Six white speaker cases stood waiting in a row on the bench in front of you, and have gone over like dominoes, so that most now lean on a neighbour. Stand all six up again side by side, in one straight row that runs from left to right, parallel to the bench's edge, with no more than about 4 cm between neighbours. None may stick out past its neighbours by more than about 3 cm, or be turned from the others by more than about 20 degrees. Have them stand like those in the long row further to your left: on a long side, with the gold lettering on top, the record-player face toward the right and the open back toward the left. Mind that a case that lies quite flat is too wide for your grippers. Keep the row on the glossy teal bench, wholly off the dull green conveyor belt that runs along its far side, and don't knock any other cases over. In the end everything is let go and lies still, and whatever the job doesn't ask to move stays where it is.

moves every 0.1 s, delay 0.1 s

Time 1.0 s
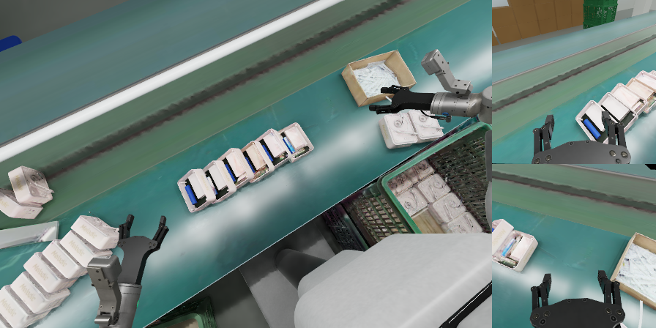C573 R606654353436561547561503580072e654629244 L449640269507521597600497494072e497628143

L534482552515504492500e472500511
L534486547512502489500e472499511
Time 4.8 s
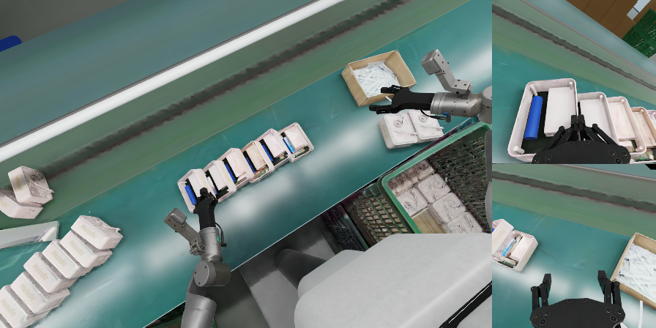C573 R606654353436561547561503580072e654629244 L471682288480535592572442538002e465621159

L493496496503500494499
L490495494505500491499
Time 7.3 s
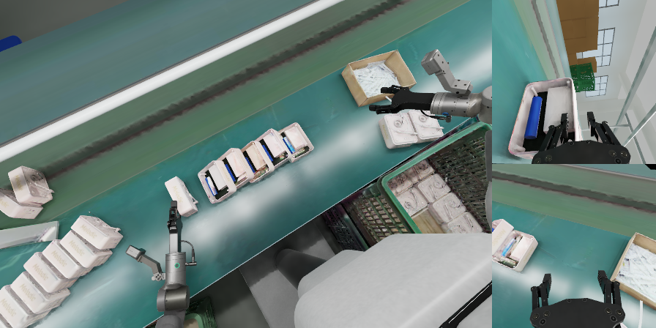C573 R606654353436561547561503580072e654629244 L450679273490503600506400503030e468618152

L509491465495500506500
L522474489496502507500
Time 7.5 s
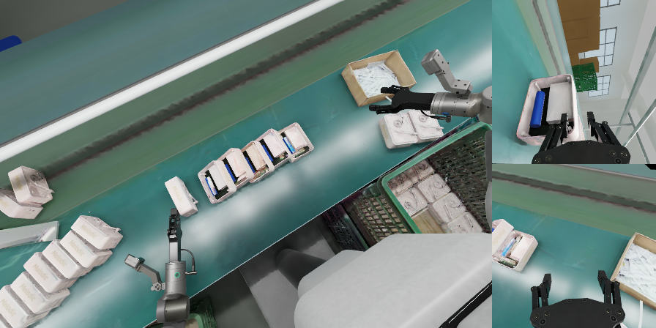C573 R606654353436561547561503580072e654629244 L452677266490506599511401507030e466612149

L533460515497502507500e493477489
L538465538496501511500e500499500
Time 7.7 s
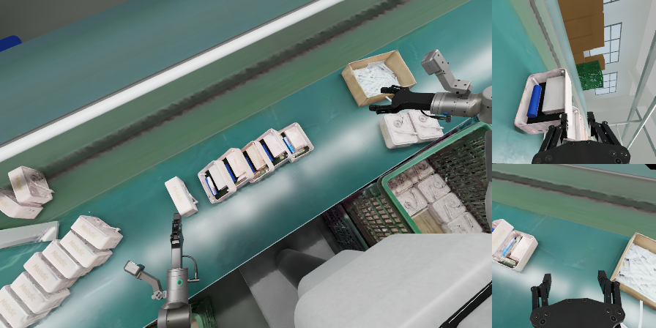C573 R606654353436561547561503580072e654629244 L456673267490508599515402510030e465609147

L536482546493500515500
L535489545493500516500
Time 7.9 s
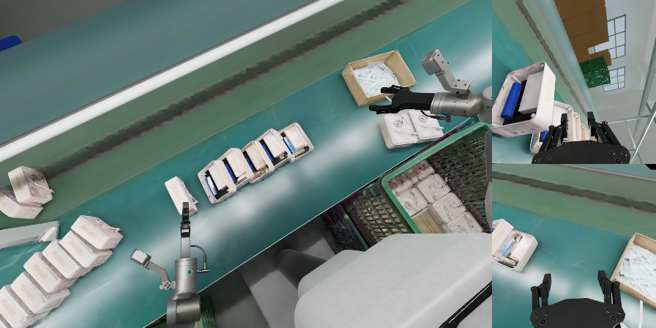C573 R606654353436561547561503580072e654629244 L463668275490513599526405515030e465609147

L534493540492500517500
L533501529491500518500
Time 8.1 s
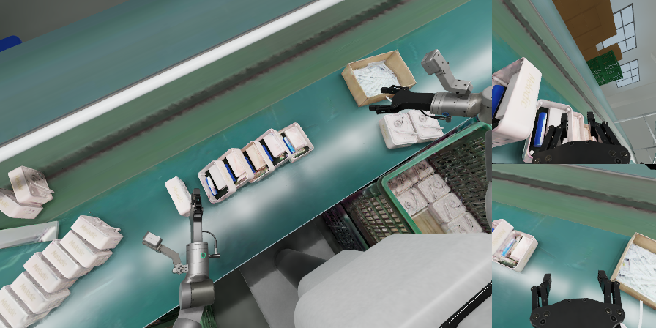C573 R606654353436561547561503580072e654629244 L471668286487520597541412524030e466615152

L532505522492500518500
L530513515491500518500
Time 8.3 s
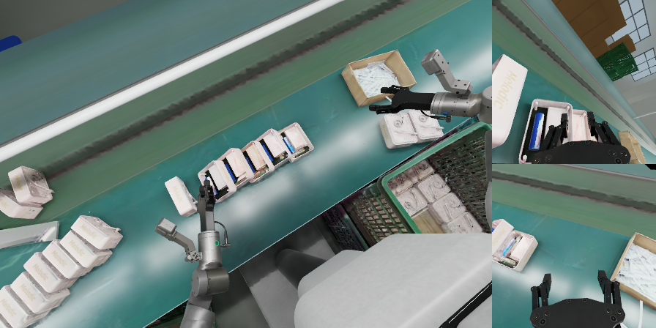C573 R606654353436561547561503580072e654629244 L477669290483524595554421530030e467621156

L527517512490500517500
L518518506491500515500
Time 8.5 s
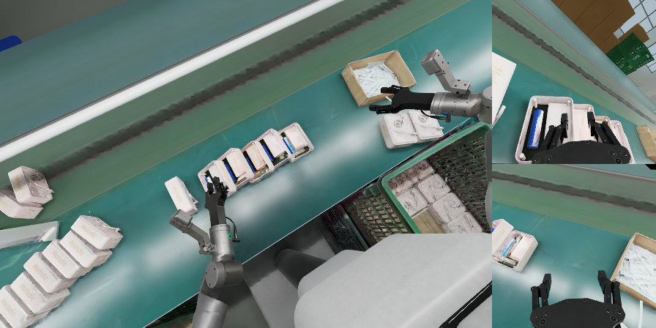C573 R606654353436561547561503580072e654629244 L482673292479529593564432536030e469625159

L511516502493500513500
L505510500496500507500
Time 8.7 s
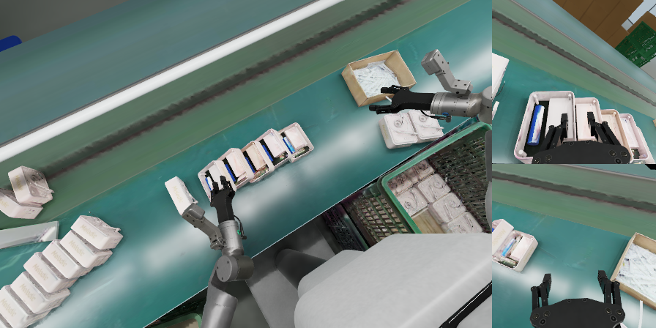C573 R606654353436561547561503580072e654629244 L484676293476532592571441539030e471628162

L503503500
hold
